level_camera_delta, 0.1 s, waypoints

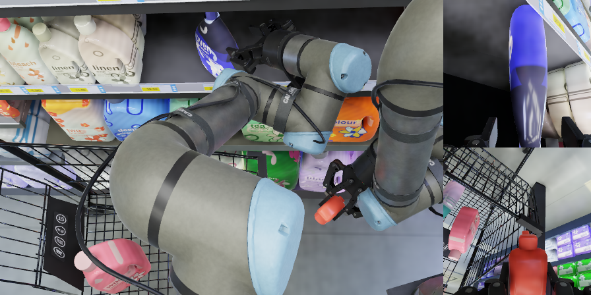R 120 1108 318, -58 73 -36, 65 14 -75, 35. L -54 931 635, -62 54 57, -68 -1 -73, 66. Camera 860, -10 92 39, 99 10 0

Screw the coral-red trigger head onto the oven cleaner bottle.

R499500501500500500465 L497502501500500500518
